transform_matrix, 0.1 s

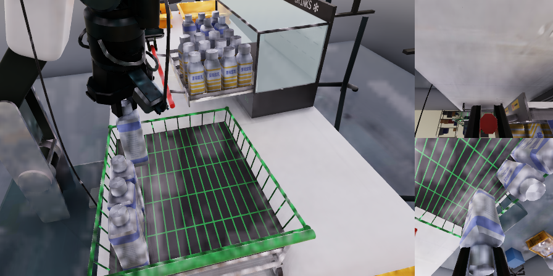R 126 -452 272, -13 16 -98, -81 -58 1, 26. L 204 201 130, 3 -57 -82, 100 6 0, 15. Camera 195 -957 575, 15 76 -63, 98 -21 -3
right matrix: 0.567 -0.814 -0.128 0.126 -0.798 -0.581 0.160 -0.452 -0.205 0.011 -0.979 0.272; gripper: 0.026
left matrix: -0.049 0.998 0.032 0.204 0.820 0.058 -0.569 0.201 -0.570 -0.002 -0.822 0.130; gripper: 0.015

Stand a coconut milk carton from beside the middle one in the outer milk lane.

right matrix: 0.570 -0.813 -0.123 0.166 -0.795 -0.583 0.169 -0.401 -0.209 0.001 -0.978 0.284; gripper: 0.000
left matrix: -0.050 0.998 0.031 0.204 0.821 0.058 -0.568 0.201 -0.569 -0.003 -0.822 0.130; gripper: 0.000
